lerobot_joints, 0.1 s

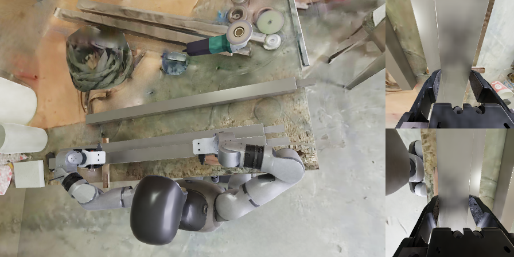R joints -103 -72 64 -43 78 69 38, 169 -66 142, -5 32 -95, 99 13 -1, 50. L joints -86 118 -101 46 -21 -52 -83, 106 445 136, -2 4 -100, -99 -11 1, 50. Camera 154 -205 857, 11 31 -94, 4 -95 -31
{"right_j1.pos": -103.3, "right_j2.pos": -72.5, "right_j3.pos": 64.1, "right_j4.pos": -43.3, "right_j5.pos": 77.8, "right_j6.pos": 69.5, "right_j7.pos": 38.2, "right_grip.pos": 61, "left_j1.pos": -85.6, "left_j2.pos": 117.9, "left_j3.pos": -101.4, "left_j4.pos": 45.9, "left_j5.pos": -20.5, "left_j6.pos": -52.0, "left_j7.pos": -82.6, "left_grip.pos": 61}

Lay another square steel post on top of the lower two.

{"right_j1.pos": -101.4, "right_j2.pos": -71.9, "right_j3.pos": 65.4, "right_j4.pos": -43.6, "right_j5.pos": 76.4, "right_j6.pos": 68.5, "right_j7.pos": 37.1, "right_grip.pos": 8, "left_j1.pos": -85.0, "left_j2.pos": 117.9, "left_j3.pos": -103.7, "left_j4.pos": 44.9, "left_j5.pos": -19.7, "left_j6.pos": -51.8, "left_j7.pos": -78.5, "left_grip.pos": 7}
